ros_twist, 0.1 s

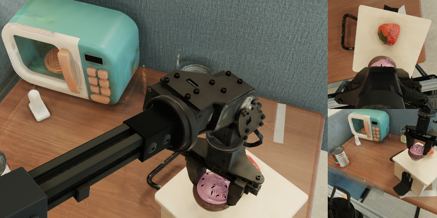R 257 -120 164, 0 0 -100, -21 -98 0, 39. Camera 10 -153 596, 59 24 -77, 38 -93 0

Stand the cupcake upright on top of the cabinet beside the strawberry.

twist: {linear: {x: 0.002, y: -0.002, z: -0.017}, angular: {x: 0.00, y: 0.00, z: 0.00}}
gripper: {position: 0.033}
